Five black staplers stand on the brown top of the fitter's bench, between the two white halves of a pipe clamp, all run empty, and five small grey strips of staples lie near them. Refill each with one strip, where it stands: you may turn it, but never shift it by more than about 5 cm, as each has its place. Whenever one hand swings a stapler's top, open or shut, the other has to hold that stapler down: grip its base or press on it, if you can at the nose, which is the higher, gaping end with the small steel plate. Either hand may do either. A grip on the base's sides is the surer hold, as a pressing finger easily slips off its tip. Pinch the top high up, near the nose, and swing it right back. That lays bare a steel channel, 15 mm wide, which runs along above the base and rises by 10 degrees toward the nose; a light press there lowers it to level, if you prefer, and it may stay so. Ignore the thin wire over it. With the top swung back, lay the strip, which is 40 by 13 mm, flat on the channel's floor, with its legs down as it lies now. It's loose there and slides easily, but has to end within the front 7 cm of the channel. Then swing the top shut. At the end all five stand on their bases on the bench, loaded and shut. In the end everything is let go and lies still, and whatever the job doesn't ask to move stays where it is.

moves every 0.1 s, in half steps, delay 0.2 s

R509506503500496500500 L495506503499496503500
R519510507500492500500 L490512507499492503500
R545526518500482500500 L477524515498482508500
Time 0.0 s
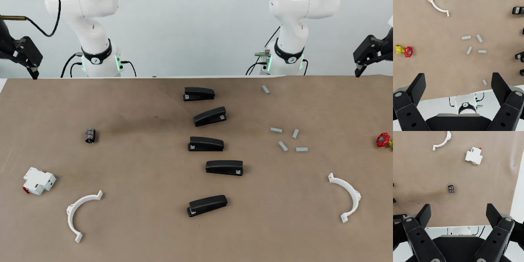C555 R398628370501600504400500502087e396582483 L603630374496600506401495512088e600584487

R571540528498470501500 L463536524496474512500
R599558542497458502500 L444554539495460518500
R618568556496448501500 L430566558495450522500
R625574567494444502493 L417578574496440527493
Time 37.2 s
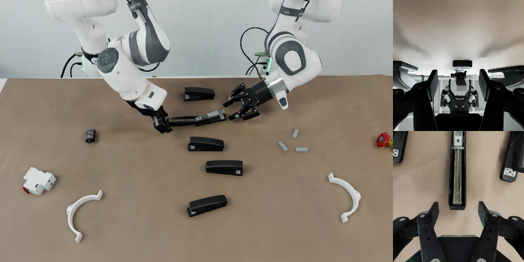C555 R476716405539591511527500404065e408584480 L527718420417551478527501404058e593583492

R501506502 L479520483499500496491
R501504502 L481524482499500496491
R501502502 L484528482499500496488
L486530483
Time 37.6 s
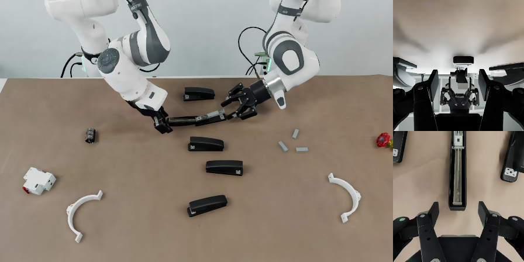C555 R476717405539591511527500404065e408584480 L525717420417551477527501404049e593583492

L491530482498502494500
L492530484498502494500
L493528483498502494500
L493526483498502494500
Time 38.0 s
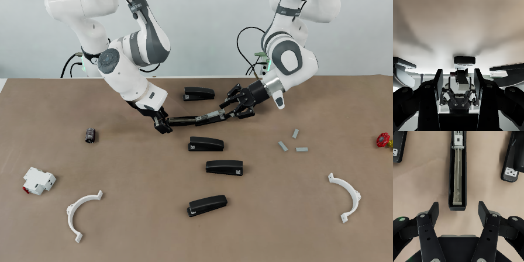C555 R476717405539591511527500404065e408584480 L524718420417551477528502404045e592584491

L493526483498502494500
L493524486
L495522492
L497516495
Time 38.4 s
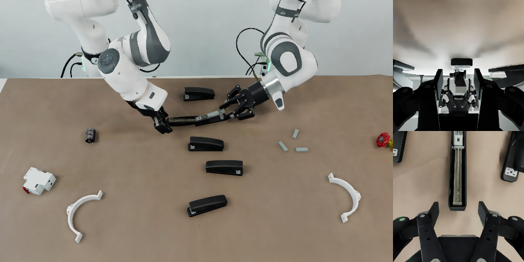C555 R476717405539591511527500404065e408584480 L523719418418552477527501404045e591584489

L499508498
hold
L504494502
L503494505
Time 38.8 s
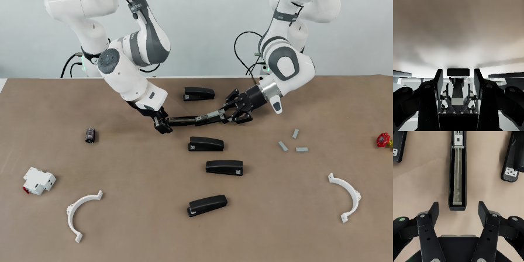C555 R476717405539591511527500404065e408584480 L522722417418553478526501404045e590585486

L503494505
L503494505
L503494505
L503494505
L503494505
L503494505
L503494505
L503494505
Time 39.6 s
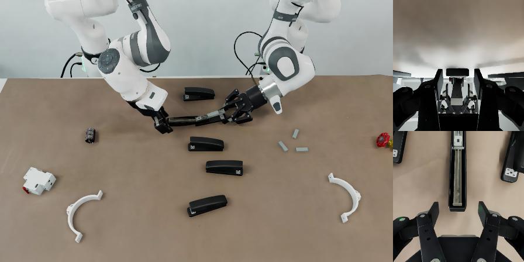C555 R476717405539591511527500404065e408584480 L523722417418553478527500404045e590585486

L502494503
L501494502
L500496500
hold
hold
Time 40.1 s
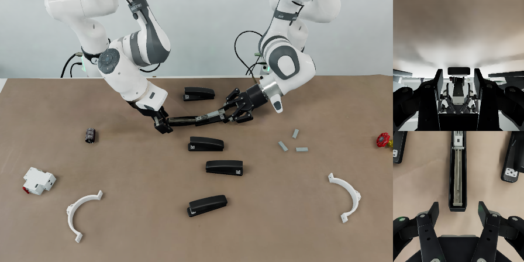C555 R476717405539591511527500404065e408584480 L523721418418553478527500404045e590585487

hold
R500500500500500500460 L500500500501500502460
R500500500500500500460 L500500500501500502460
R500500500500500500460 L500500500501500502460
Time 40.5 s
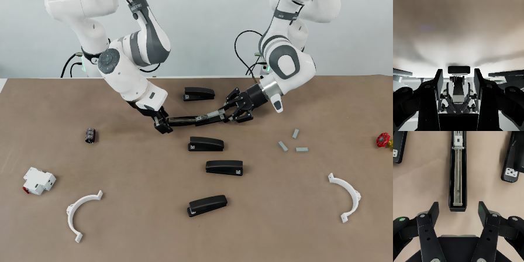C555 R476717405539591511527500404064e408584480 L523721418418553477527500404043e590585487

R500500500500500500460 L500500500501500502471
R500500500500500500467 L500500500501500502472
R500500500500500500473 L500500500501500502471
R500500500500500500474
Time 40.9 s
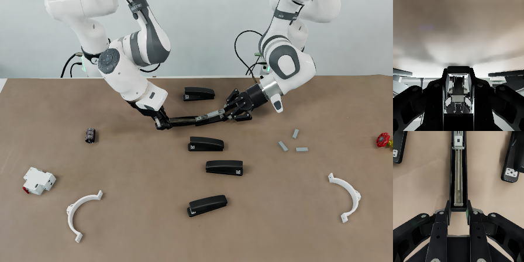C555 R476717405539591511527500404026e408584480 L523721418418553477527500404029e590585487

R500500500500500500474
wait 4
R500490500498500511490
R500478500494500520490
R503462501490500535490
R504446502486502545490
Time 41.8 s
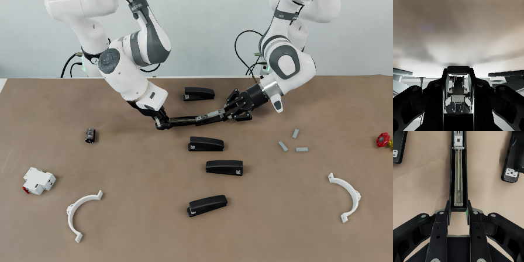C555 R476717405537592511527501404026e409584481 L523721418418553477527501404029e590585487

R510430505487502549490
R517418508487502549490
R530414509491502534490
R543410510494502520490 L499502496
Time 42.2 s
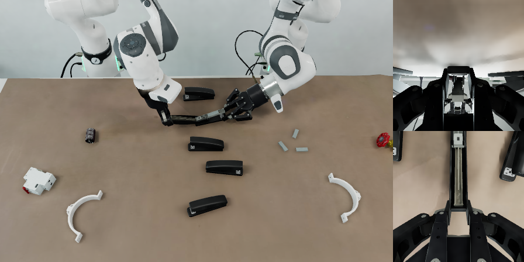C555 R477712406518598505527500404026e409583484 L523721418418552478527502404029e591585487

R554416513498502511490 L498502494
R560422515498502508490 L497502495
R566430517497502507490 L497502495
R573438519499502506490 L497502495
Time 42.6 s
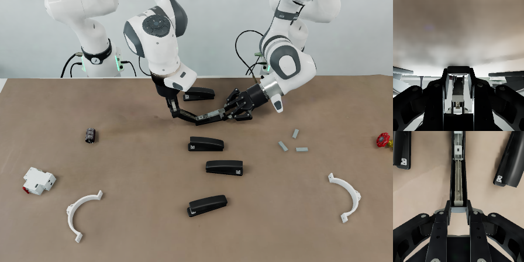C555 R484701407509600503527501404027e409583487 L523721418418552478527502404029e591585487

R575450520499502506490 L497502495
R580458520499502506490 L497502495
R581472518500502507490 L499502496
R586482518500502507490 L499502496
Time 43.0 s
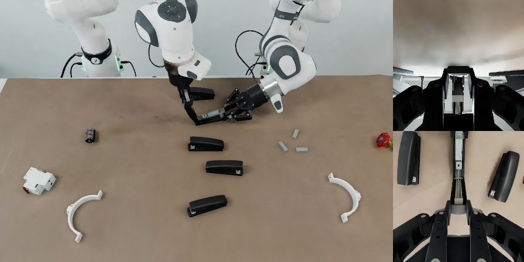C555 R494694411510600502528500404027e411583487 L523721418417552478526500404029e591585487

R588496517502504506490 L501504497
R588504517 L501504497
R588516517502504503490 L501504497
R585524516 L498502497
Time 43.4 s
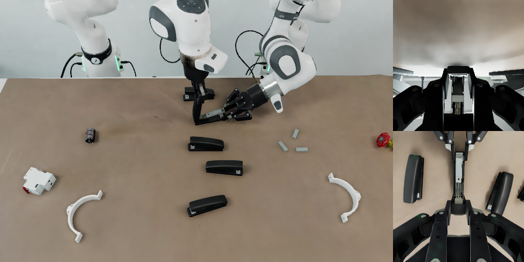C555 R505693414509600502527499404027e414584484 L523721418418552478526500403029e591585487

R582536516 L498502497
R582544516501502502490 L498500497
R576556515 L498500497
R568560513 L498500497
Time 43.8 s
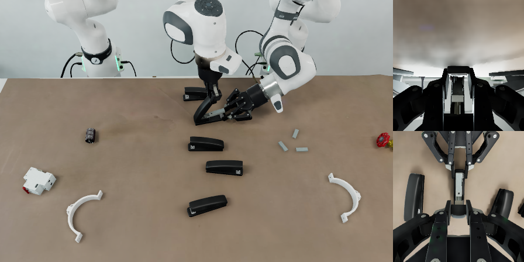C555 R515697417509600503527501404027e418587478 L523721418418552478526500403029e591585487

R552550507 L498500497
R538548504498502501490 L498500497
R527544501 L498500497
R519536500 L498500497
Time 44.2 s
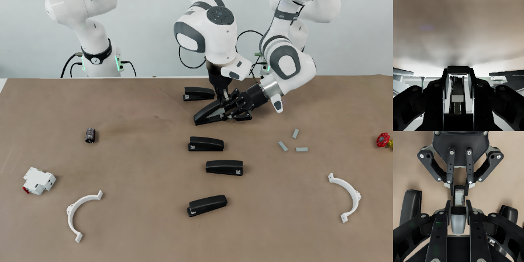C555 R523704419511599504527501404026e422590472 L523721418418552478526500403029e591585487

R513534498
R509534499
R506530498499502506490
R506530498499502506490
